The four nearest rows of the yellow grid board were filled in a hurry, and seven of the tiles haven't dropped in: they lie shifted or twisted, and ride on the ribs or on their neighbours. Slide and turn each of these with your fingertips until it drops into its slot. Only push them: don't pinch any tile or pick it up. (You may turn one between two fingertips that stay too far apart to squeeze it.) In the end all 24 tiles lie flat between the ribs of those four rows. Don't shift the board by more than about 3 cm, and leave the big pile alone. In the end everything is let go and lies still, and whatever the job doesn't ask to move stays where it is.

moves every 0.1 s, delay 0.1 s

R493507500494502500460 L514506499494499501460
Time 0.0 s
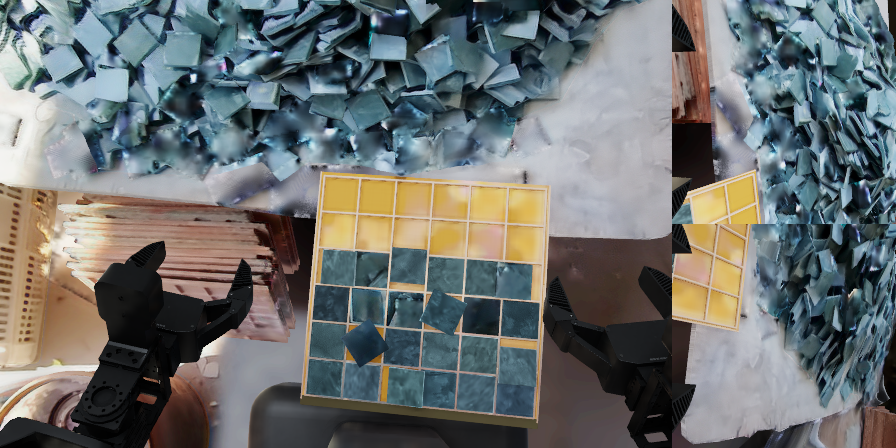C577 R564664276489559580599503511094e575578157 L452666283516560579598503478095e428580167

R486514500488503499460 L527513497488498501460
R484508504490502500460e509508511 L531507501491499500460e498510513
R485507504490502500460e514510515 L529507502491499500460e496513517
R484512502488502498460 L533511500487499501460
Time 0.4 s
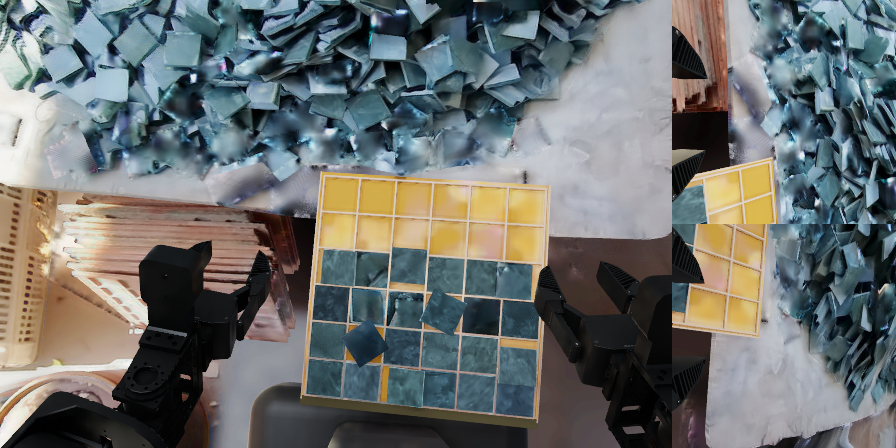C577 R559671274494574567600503505044e574582161 L462673281512574566598502481044e430584171

R483508504491502499460 L531507502490499500460
R483508505490503500463e501515521 L531506503491499500462e509517522
R483512503487503500477e502518527 L531512499488498501476e511519527
R485508506491501499490 L530508502490499500490
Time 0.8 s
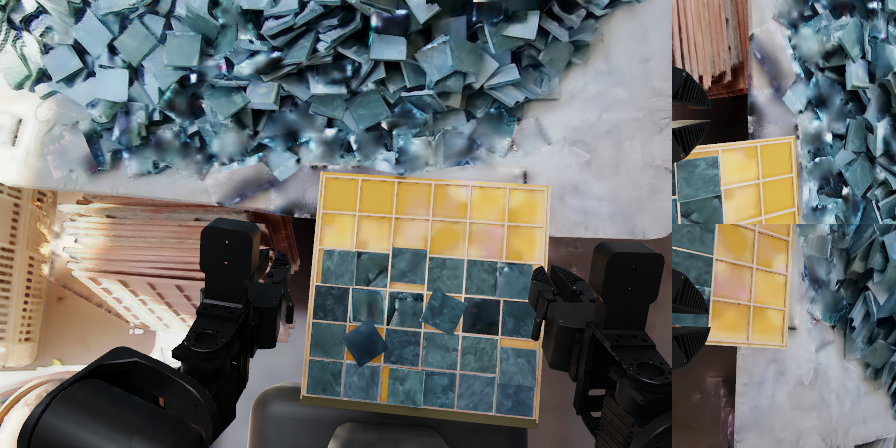C577 R553675275498584554600502500000e573588169 L474677280509584553599500483000e436591179

R485509505490502500500 L530509502490499500500
R483514500487503500500e487517529 L532513500488498501500e524517530
R486510505490503499500e494514528 L530509501490499500500e517514529
R488510504491502499500 L525508503491500500500
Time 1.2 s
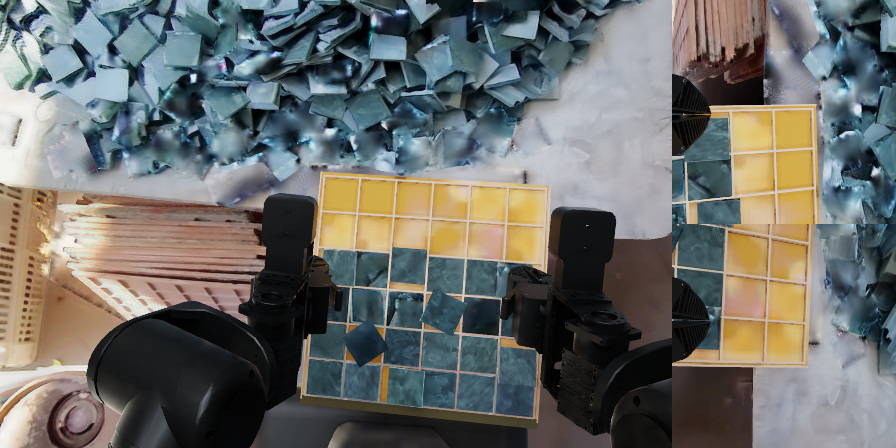C577 R547680274500592540600501496000e568594179 L485682279507592539599499485000e445596189

R488510502491502500500 L523509500490499501500
R489509502492503500500 L522508501492498500500
R493508502493502499500e498507521 L516506502494498500500e507506521
R495505502495501500500e508505516 L509505501496499501500e498504517
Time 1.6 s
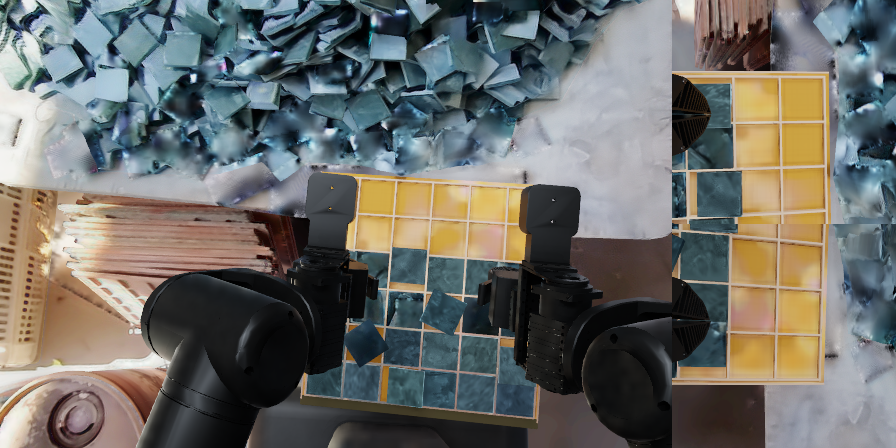C577 R542683274501595530600501493000e564597186 L492685278506595529599498488000e451599196

R499504502495501499500 L508504502496500501500
R496504500494501499500 L509504500494500500500
R496503502495501500500e500504515 L509502501494499500500
R498503502496501499500e507503513 L505502503496499501500
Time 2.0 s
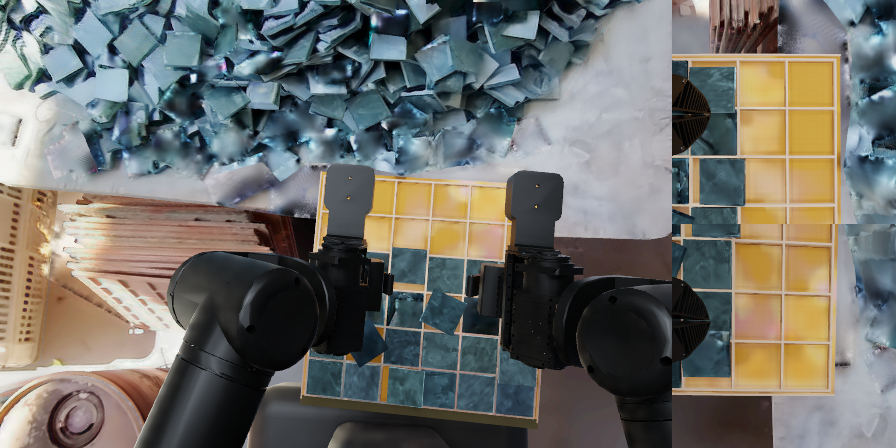C577 R541685275502598522600499491000e563599193 L495687278504598521599498489000e452600203

R500504501496501498500 L506502501497500500500
R496503500496501500500 L507502500496500500500
R497502501496501500500 L507502500496500500500
R499502501497501500500e509502511 L506502502497500500500
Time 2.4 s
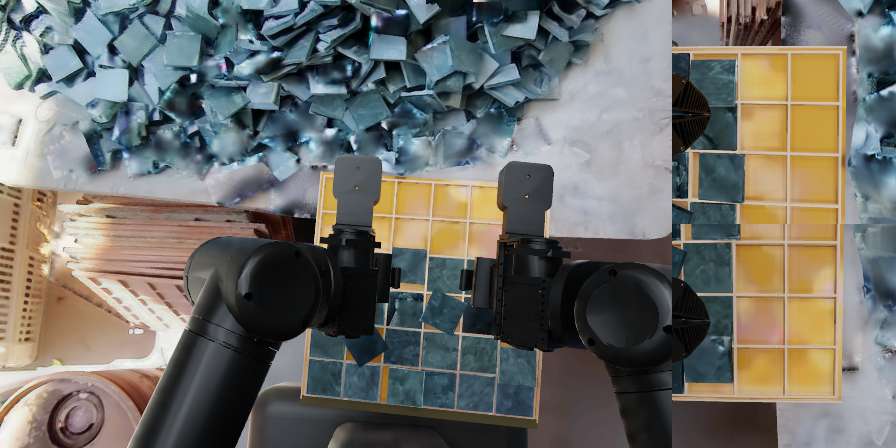C577 R540686274503599516599499490000e564599197 L498688278504599516599498490000e452601208

Re512501507 L504501501
R504502500 L502500501e496501505
Le495500503
hold
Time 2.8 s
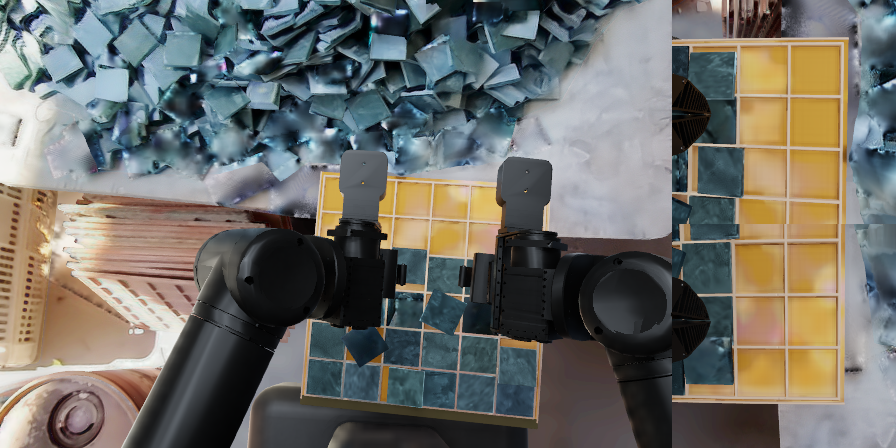C577 R540686275503599516599498490000e566600198 L498688278504599515599497490000e451601210

hold
hold
R502507501 L501504502
R503515501 L501509502
R502515500 L500509502
